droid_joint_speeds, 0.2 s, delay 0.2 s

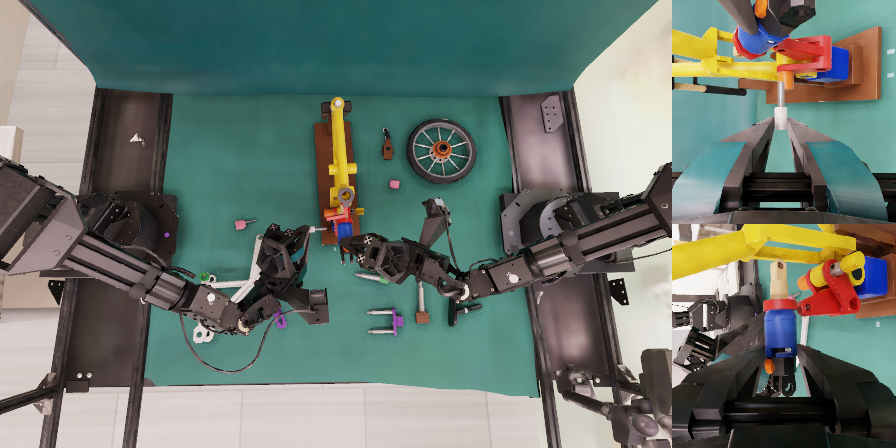R joints 22 4 34 92 -42 15, -48 -11 175, 39 79 -47, -3 -50 -87, 27. L joints -31 12 28 69 72 -55, -21 71 147, 76 -47 -45, -53 -3 -85, 10. Camera -150 25 793, 22 -2 -97, 0 -100 2

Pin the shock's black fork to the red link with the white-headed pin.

[-0.07, -0.03, 0.03, -0.05, 0.06, 0.00, 1.00, 0.00, 0.00, 0.00, 0.00, 0.00, 0.00, 1.00]
